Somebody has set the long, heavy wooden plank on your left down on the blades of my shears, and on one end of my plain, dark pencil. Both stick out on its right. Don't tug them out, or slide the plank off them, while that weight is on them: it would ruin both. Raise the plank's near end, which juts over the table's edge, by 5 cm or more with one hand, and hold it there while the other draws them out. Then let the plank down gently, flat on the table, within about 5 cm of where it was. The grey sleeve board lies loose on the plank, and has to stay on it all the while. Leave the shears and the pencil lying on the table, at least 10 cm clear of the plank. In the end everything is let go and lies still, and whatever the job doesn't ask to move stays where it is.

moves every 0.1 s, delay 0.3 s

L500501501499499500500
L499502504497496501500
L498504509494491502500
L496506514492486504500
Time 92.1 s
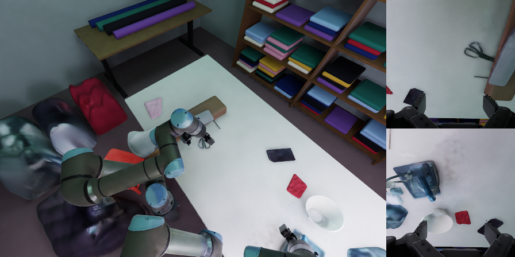C558 R603701248540588526442502582088 L520703366539588527441502581088

L494510519489481505500
L492513524486476506500
L489516530483471506500
L486518534481467507500
L482521539479463507500
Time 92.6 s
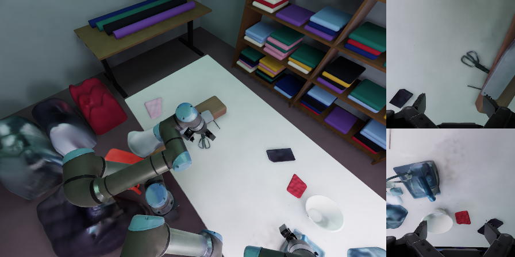C558 R603701248540588526442502582088 L519705372530593523427507567088

L477523542477459508500
L472527547475454508500
L466530549474451509500
L460533552473448510500
L453535553472445510500
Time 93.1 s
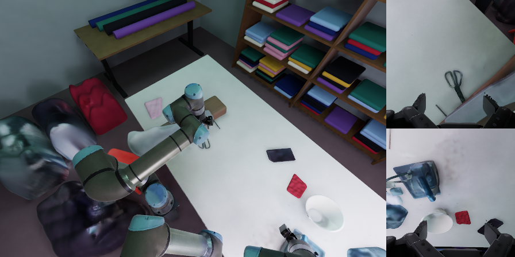C558 R603701248540588526442502582088 L511715389511599503402511514088

L446538554470443511500
L439541552469441511500
L432544551467441511500
L425546547467441511500
L418548544465441511500
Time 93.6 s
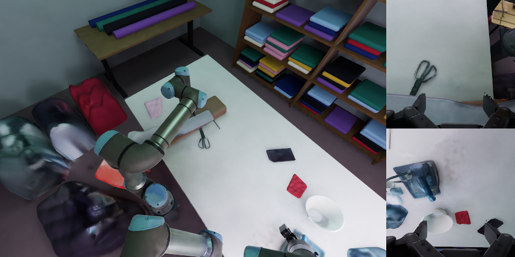C558 R603701248540588526442502582088 L490730412509594466425484436088

L413550537464443511500
L408551532462444509500
L405553524462447508500
L404553517461449506500
L404555508461452505500
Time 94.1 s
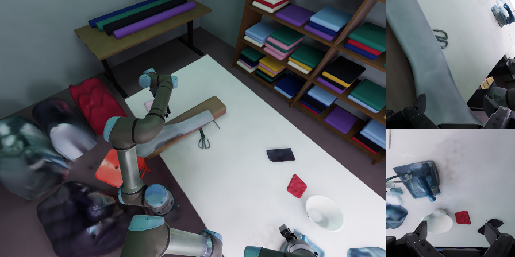C558 R603701248540588526442502582088 L454751432540571442505435424088

L406554502461455502500
L411553495463459500500
L416551489465463498500
L423549484467467497500
L431545482470471496500
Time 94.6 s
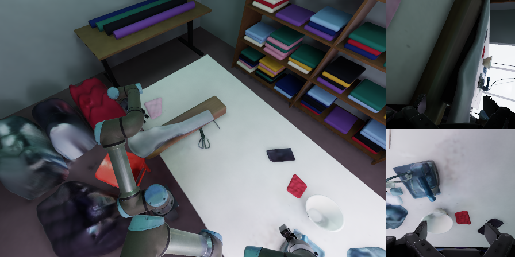C558 R603701248540588526442502582088 L411775437579541454545411497088

L440540481474475495500
L450534481478479495500
L460528483482483495500
L471521486487488496500
L483513492492493498500
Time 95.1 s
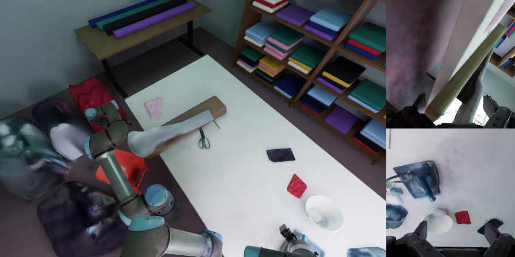C558 R603701248540588526442502582088 L379795429596520482527422557088

L493506496497497499500
L499502499
hold
hold
hold
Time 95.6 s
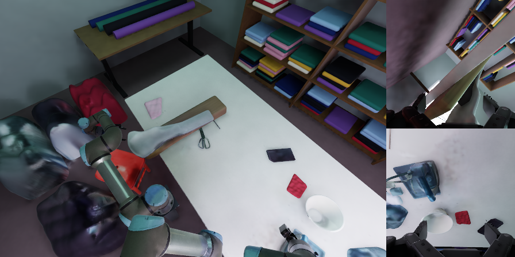C558 R603701248540588526442502582088 L369802425599514493515431571088

hold
L504502497496499498460
L509503494492498496460
L513503491489496494460
L513503492490496495460
L513501492491496495460
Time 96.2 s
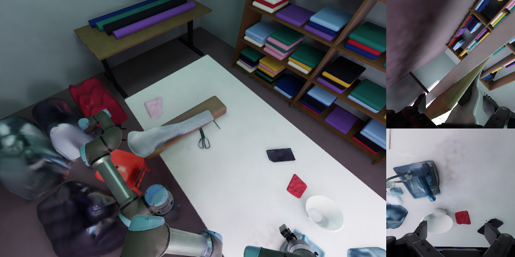C558 R603701248540588526442502582088 L370803424599512494513432573079

L512500492491497495460
L513501492490497495467
L512501493491497495484
L512501493491497495493
L513500492491496495500
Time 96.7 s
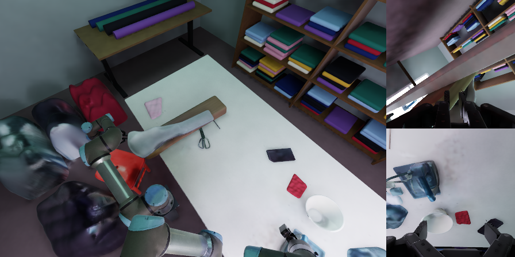C558 R603701248540588526442502582088 L376804420600503498503444583012

L513501491490496495500
L512500492491497495500
L511501493491497495500
L512501493490497495500
L514503492490496495500
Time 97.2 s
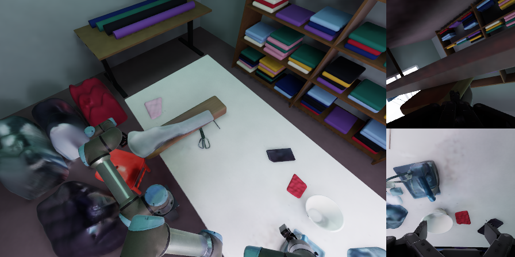C558 R603701248540588526442502582088 L382806416600495504494457590000

L512500493491497495500
L512501492491497495500
L512501492490497495500
L513502492490496495500
L512500493491496495500
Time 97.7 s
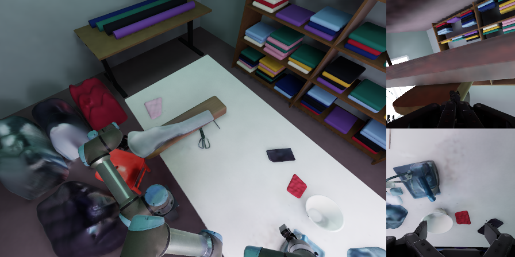C558 R603701248540588526442502582088 L388807413599488510487472595000

L512500493491496495500
L512500492490497495500
L513500492490497495500
L512500493491497495500
L512499493495498497500
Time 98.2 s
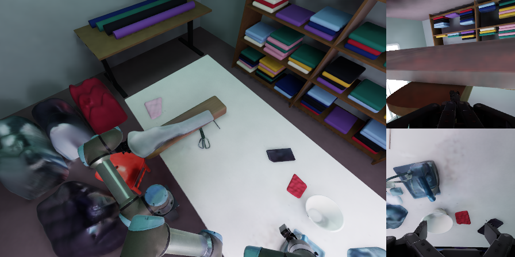C558 R603701248540588526442502582088 L393808409597482518479488597000

L512498492497499499500
L513498491
L512498493499500500500
L513499493
L513498493
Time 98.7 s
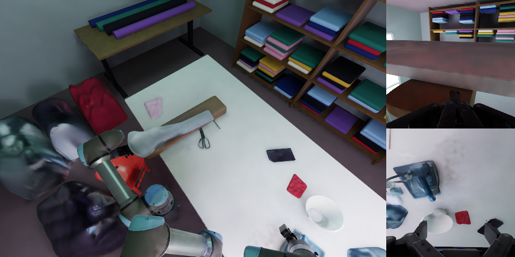C558 R603701248540588526442502582088 L399809405595479524476499597000

L514498491
L512498493
L513498497
L514497502
L513494504
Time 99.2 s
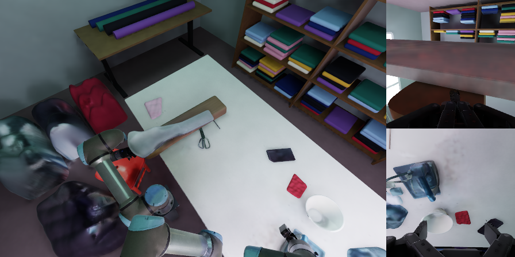C558 R603701248540588526442502582088 L405809401595479524476500597000

L510492504
L506491502
L504491501
L501490501
L500490501
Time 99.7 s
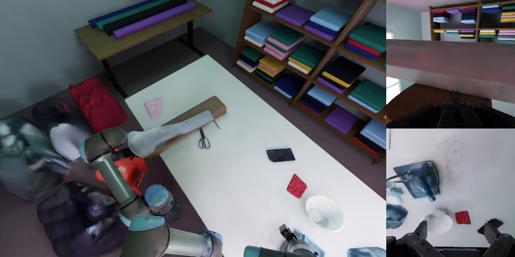C558 R603701248540588526442502582088 L410807401595479524476500597000

L500491501
L501491500
L500489501
L500488501499500501500
L500488501
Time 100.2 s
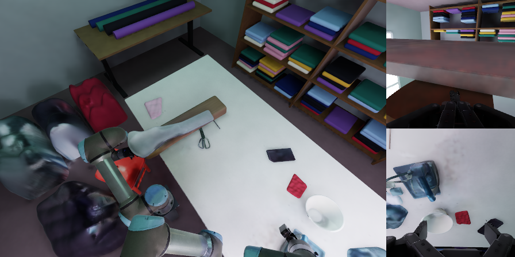C558 R603701248540588526442502582088 L410804402595479524475500597000

L500488500
L500489500500500501500
L500488500
L500487500499500502500
L499486500
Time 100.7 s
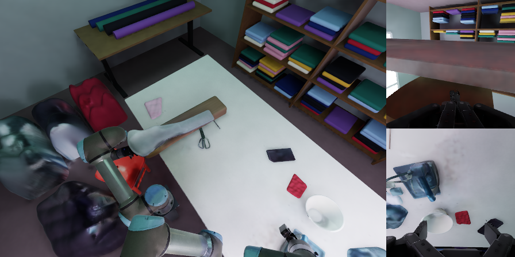C558 R603701248540588526442502582088 L411801402595480525475501597000

L499483500499501502500
L499482500499501502500
L500479499
L500479499499500502500
L500479500499500502500
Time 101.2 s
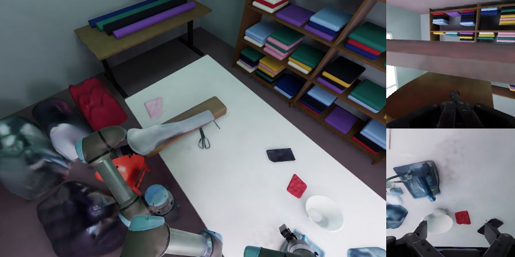C558 R603701248540588526442502582088 L411796402595483525475502597000

L499479500498500503500
L500481500
L500481500499500502500
L500500500500500500500
L500500500
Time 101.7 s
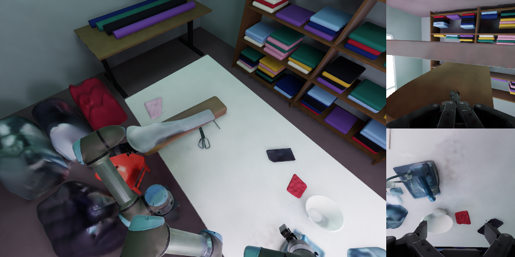C558 R603701248540588526442502582088 L411789402596487525475504597000

L500496500
L500499500
L500509499
L500512499
L500512499
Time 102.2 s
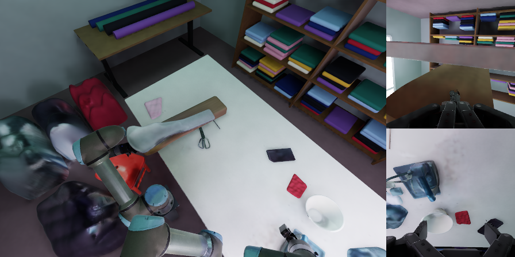C558 R603701248540588526442502582088 L411791402596487526474504597000

L500512500
L500511500
L500511500
L500512499
L499512499
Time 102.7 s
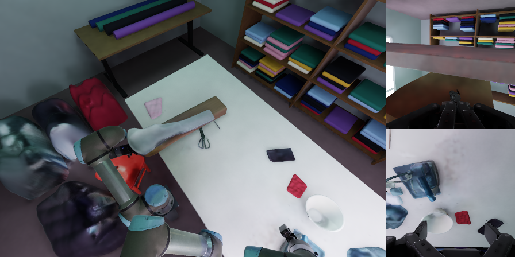C558 R603701248540588526442502582088 L411797402596487526474504597000

L499512499
L499511499
L500507499
L500503500
hold
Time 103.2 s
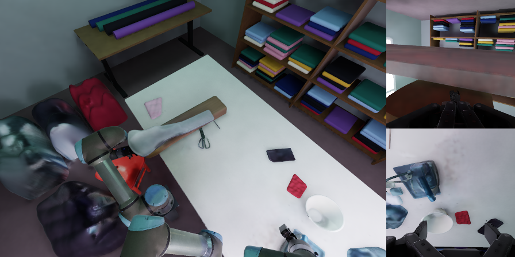C558 R603701248540588526442502582088 L410803402596487526475504597000

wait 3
L500501500500499500500
L500504500501497500500
L500507500501495499500
L500509500502493499500
L499509499502492498500
L498509499502491499500
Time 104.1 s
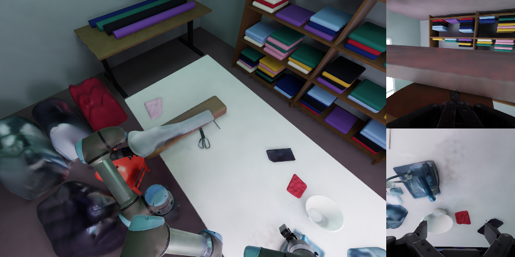C558 R603701248540588526442502582088 L410805402595487527473503596000

L495508499502491498500
L494507499502491499500
L493503498502492499500
L495500498502493499500
L497495499501496499500
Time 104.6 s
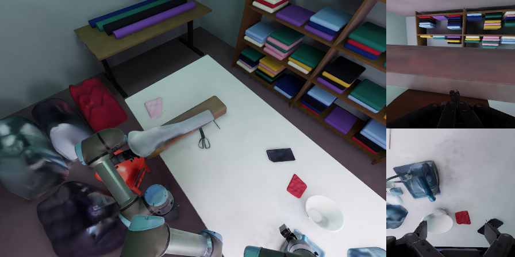C558 R603701248540588526442502582088 L410808401591483538461501592000

L499493500
L499492501
L499492501
L499492500
L500492500
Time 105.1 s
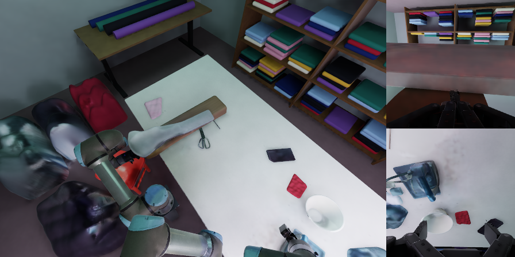C558 R603701248540588526442502582088 L408807401588481544455500589000

L500492500
L500492501
L500490500
L500490500
L500490500500500501500
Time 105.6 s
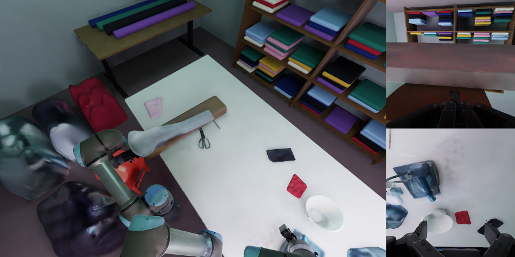C558 R603701248540588526442502582088 L408804401588482545455500589000

L500489500
L500488500
L500487500
L500485500
L500484501500500501500
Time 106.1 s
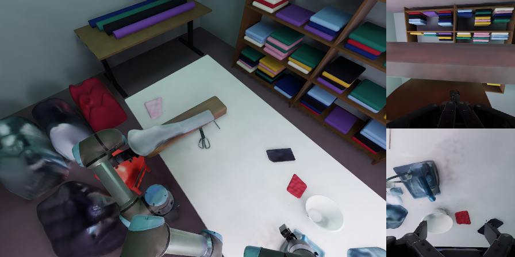C558 R603701248540588526442502582088 L408801401588482545454500589000

L500483501
L500482501
L501482500
L501481500
L501482500500500501500
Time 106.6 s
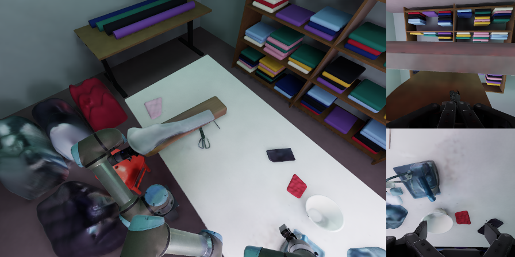C558 R603701248540588526442502582088 L408795401588483545454500589000

L501482501
L501485500
L501486500
L501491500
L500493500
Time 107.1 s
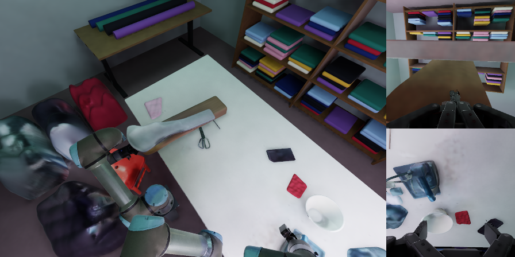C558 R603701248540588526442502582088 L408789402588484546454500589000

L500497500
L500497500
L500497500
L500497500
L500497500
L500497500
R502500502 L500497500
R506499508500497500500 L500497500
R514498517500494501500 L500497500
R521497528499490501500 L500497500
R528498541499488502500 L500497500
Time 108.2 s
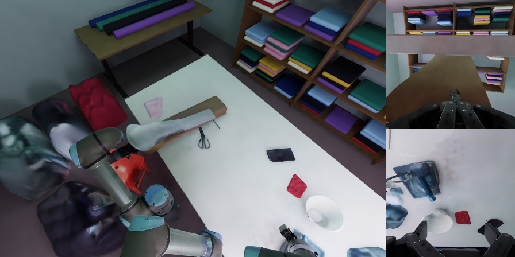C558 R603701248539588527442501581088 L409786402588484546454500589000

R532502555499486502500 L500497500
R535507570499484502500 L500497500
R533515587499481502500 L500497500
R528522604498480502500 L500497500
R518533621498478502500 L500497500
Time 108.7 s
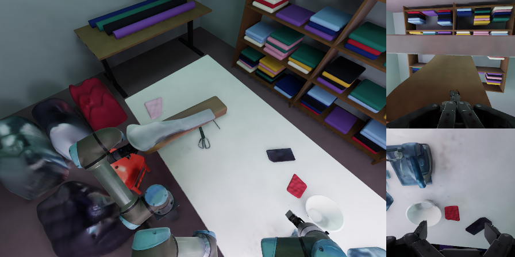C558 R614701265532589532429501570088 L409786402588484546454500589000

R504544636498478502500 L500497500
R486555648498477502500 L500497500
R485538597498485501500 L500497500
R470545601498485501500 L500497500
R452557612498483500500 L500497500
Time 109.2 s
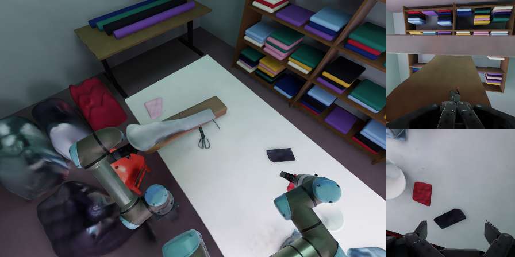C558 R622715317518591538410500544088 L409786402588484546454500589000

R455553602499485501500 L500497500
R442558595498485500500 L500497500
R424566599498485500500 L500497500
R429560588498486500500 L500497500
R422562576498487500500 L500497500
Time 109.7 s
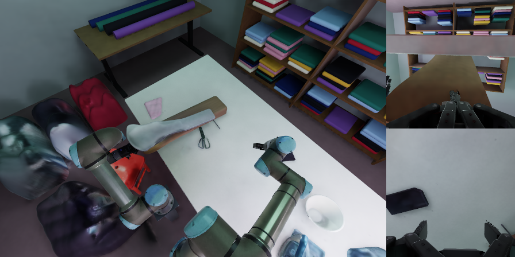C558 R605737364507592538402499520088 L409786402588484546454500589000

R408568572498486500500 L500497500
R416562565499487500500 L500497500
R418558550499489500500 L500497500
R413560544499489500500 L500497500
R421553538498490500500 L500497500
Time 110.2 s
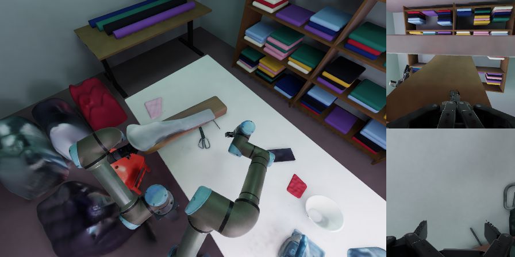C558 R568767403499593536400500497088 L409786402588484546454500589000

R432546526499492500500 L500497500
R438542521499493500500 L500497500
R427549522499492500500 L500497500
R455530512500495499500 L500497500
R480513504 L500497500
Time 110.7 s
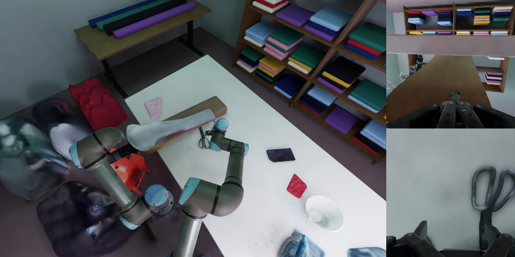C558 R535789419494594534402500483088 L409786402588484546454500589000

R495504501 L500497500
L500497500
L500497500
L500497500
L500497500
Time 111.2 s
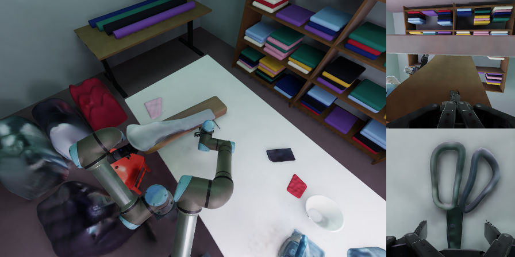C558 R520800423492594533403500477088 L409786402588484546454500589000

L500497500
L500497500
L500497500
L500497500
R500500501500500500488 L500497500
R500501501500500500488 L500497500
R500501502500499500475 L500497500
R500500502500499500486 L500497500
R500500502500499500474 L500497500
R500501502500500501486 L500497500
R500501502500500501480 L500497500
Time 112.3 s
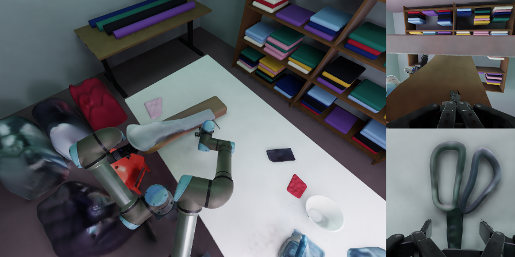C558 R520800423492594533403500476070 L409786402588484546454500589000

R500501502500500500492 L500497500
R501501502500500500493 L500497500
R500501502 L500497500
R499501502 L500497500
R500501501 L500497500
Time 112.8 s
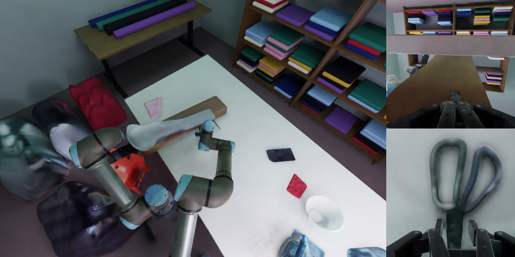C558 R519801424492594533403500476043 L409786402588484546454500589000

R500502500 L500497500
R500502500 L500497500
R500503500 L500497500
R500500500 L500497500
L500497500
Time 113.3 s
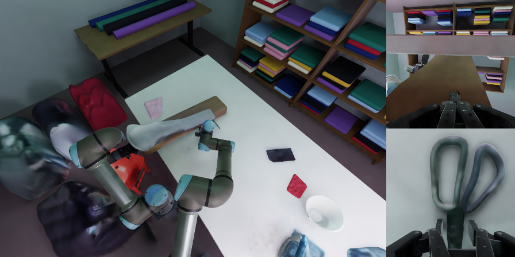C558 R519801424492594533403500476042 L409786402588484546454500589000

L500497500
L500497500
R500499500 L500497500
R500498500 L500497500
R500498500500500500460 L500497500
